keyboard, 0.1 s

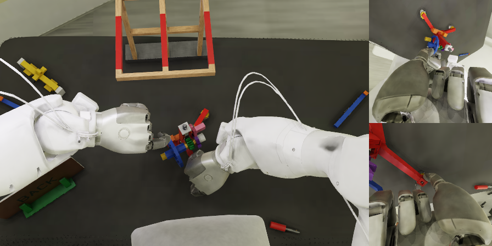R 50 970 179, -12 97 23, 89 0 46, 18, tips -47 -78 195, -44 -102 195, -28 -73 100, -8 -77 94, 10 -85 84. L -75 779 236, 30 88 36, 94 -34 5, 33, tips -51 72 195, -49 113 193, -28 77 99, -7 79 94, 11 85 83. Camera 1015, 0 95 32, 100 0 0

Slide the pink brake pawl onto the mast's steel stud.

R> a1 s2 e1 x18 L> z3
